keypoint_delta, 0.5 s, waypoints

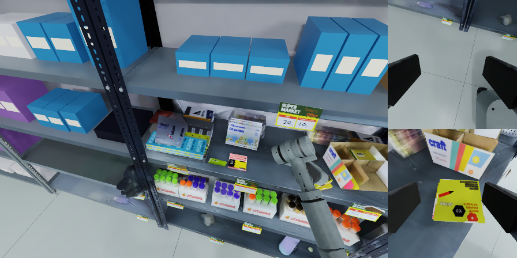R 449 596 426, 72 63 29, 39 -2 -92, 88. L -398 957 170, 1 90 43, 100 1 -4, 88. Base. Camera 679, -2 67 75, 100 2 0

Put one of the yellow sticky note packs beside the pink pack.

R514496496509495499500498486 L500500500 B500500500
